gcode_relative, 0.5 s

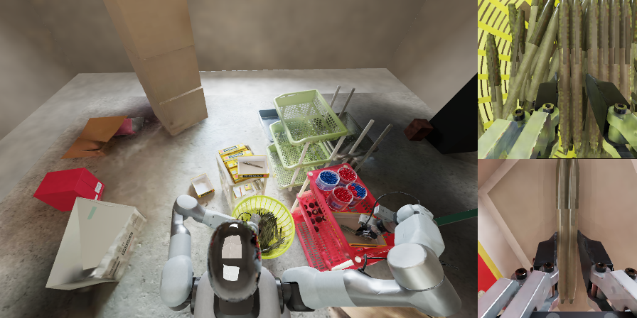R 250 -600 590, 12 21 -97, 86 -51 0, 17. L 367 -104 318, 36 -16 -92, -41 -91 0, 24. Camera -51 -17 1556, 63 2 -77, 0 -100 -2

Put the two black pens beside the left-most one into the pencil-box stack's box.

T1 G91 G1 X0.2 Y-0.7 Z0.4 A-0.1 B-0.1 C-0.2 S29.7
T2 G91 G1 X0.0 Y0.6 Z0.0 A-0.1 B0.1 C-0.1 S0.0
